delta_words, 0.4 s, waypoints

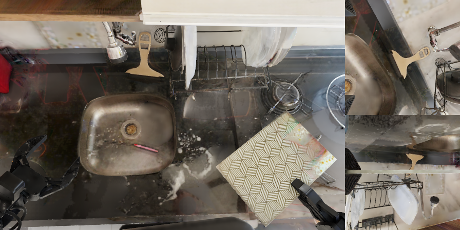R 370 711 91, -61 0 80, 0 -100 0, 4. L -284 676 197, 39 36 84, 83 26 -50, 103. Camera 845, 2 92 39, 100 -2 0

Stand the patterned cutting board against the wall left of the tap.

R left 75 up 8 away 6 ccw 19 close 4 L right 39 down 13 near 26 tipaway 16 cw 17 tipleft 9
